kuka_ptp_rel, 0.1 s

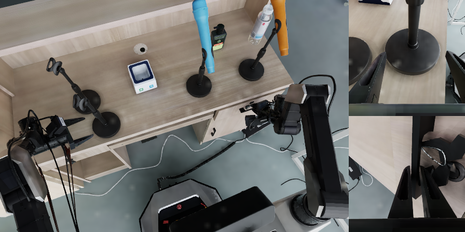R joints -26 170 -55 -75 24 -106, 404 -472 -91, 71 7 -70, 71 -2 71, 10. L joints 6 170 -131 30 -72 76, 519 237 73, 17 -93 -32, -98 -18 0, 74. Camera 126 37 879, 36 -14 -92, -37 -93 0

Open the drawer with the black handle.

R: PTP_REL {A1 -1.63, A2 -0.87, A3 2.83, A4 1.40, A5 1.39, A6 -2.29}
R: GRIP(0.0)
L: GRIP(73.9)
